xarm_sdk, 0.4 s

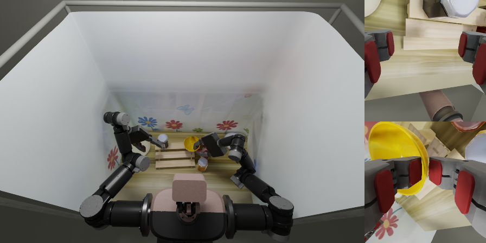R 441 -67 210, 24 46 -85, -70 -52 -49, 14. L 431 242 253, 7 -36 -93, 9 -92 37, 106. Camera -84 18 1314, 57 2 -82, 2 -100 0
right.set_servo_cartesian([441.5, -66.8, 209.6, -150.3, 11.3, -46.7])
right.set_gripper_position(115)
left.set_servo_cartesian([430.6, 241.5, 252.9, 158.3, -2.0, 6.4])
left.set_gripper_position(850)

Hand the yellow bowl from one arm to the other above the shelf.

right.set_servo_cartesian([415.1, 4.5, 205.3, -150.0, 11.1, -18.4])
right.set_gripper_position(116)
left.set_servo_cartesian([430.3, 148.8, 256.4, 152.9, -5.1, -2.8])
